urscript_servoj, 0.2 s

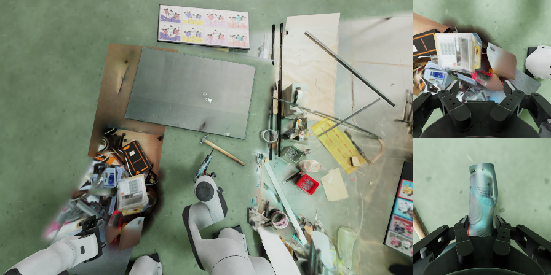R joints 4 -4 0 -162 -1 158 116, 369 -221 88, 0 -1 -100, -42 91 -1, 50. L joints -1 -40 -1 -153 -1 112 46, 327 236 311, -2 0 -100, -100 4 2, 85. Camera 468 -257 1044, 14 -4 -99, -30 -95 0
servoj([0.0767, -0.0657, -0.0031, -2.8264, -0.0171, 2.7648, 2.0188]) # right
rq_move(104) # right
servoj([-0.0167, -0.6965, -0.0164, -2.6766, -0.0176, 1.9531, 0.8028]) # left
rq_move(0) # left

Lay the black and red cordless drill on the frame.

servoj([0.0376, 0.0394, -0.0423, -2.6947, -0.0004, 2.7331, 1.9108]) # right
rq_move(224) # right
